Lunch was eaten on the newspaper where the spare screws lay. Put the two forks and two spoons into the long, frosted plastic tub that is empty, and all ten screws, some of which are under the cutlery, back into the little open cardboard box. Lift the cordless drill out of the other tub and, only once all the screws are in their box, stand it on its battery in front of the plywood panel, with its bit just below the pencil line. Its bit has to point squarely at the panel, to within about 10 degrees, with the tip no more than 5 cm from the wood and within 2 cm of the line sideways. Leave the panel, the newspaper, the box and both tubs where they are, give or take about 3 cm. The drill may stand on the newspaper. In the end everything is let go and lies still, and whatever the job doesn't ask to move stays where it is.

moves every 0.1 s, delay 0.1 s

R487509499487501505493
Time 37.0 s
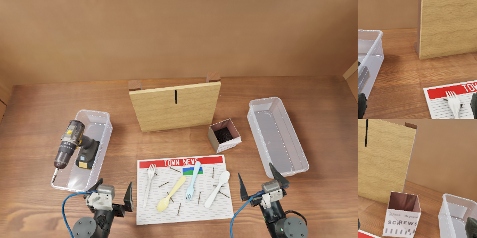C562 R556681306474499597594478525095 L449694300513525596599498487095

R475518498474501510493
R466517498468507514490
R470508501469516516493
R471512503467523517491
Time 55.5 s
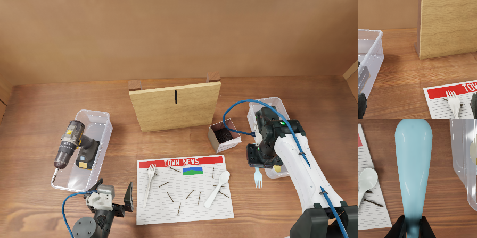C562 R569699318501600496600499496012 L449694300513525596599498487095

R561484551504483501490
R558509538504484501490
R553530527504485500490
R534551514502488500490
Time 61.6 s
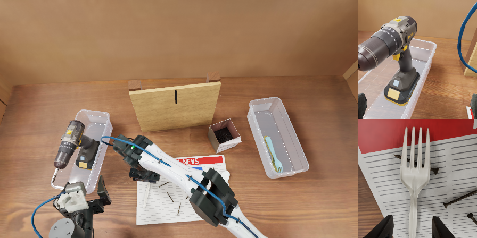C562 R470723308498599489599500486035 L428682298480525595598498521095

R500505499
R501505499
R501503499
hold
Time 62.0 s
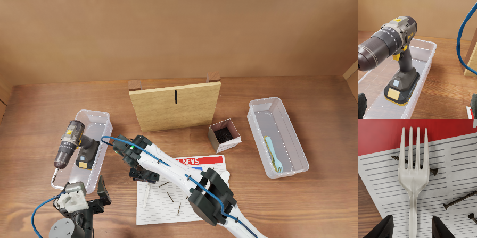C562 R470724308500599489599499485035 L428682298480525595598498521095

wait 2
R504504490506501499500
R508507481512504498500
R512512478510504496500
R509507486508503498500
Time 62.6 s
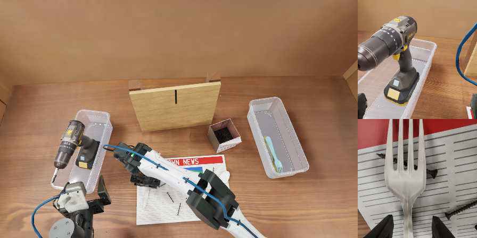C562 R472731302503600494599496484035 L428682298480525595598498521095

R506505499507503501500
R508505502505502500500
R509510502503502499500
R509514502502501498500
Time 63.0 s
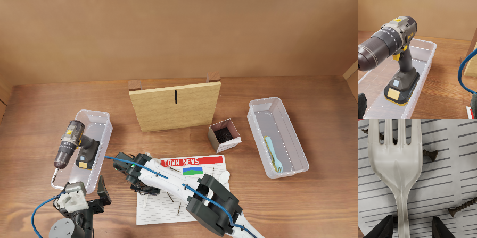C562 R471732302499600498598500482035 L428682298480525595598498521095

R510519501502501497500
R510524501501501496500
R512523500501501496465
R512523499501500495465
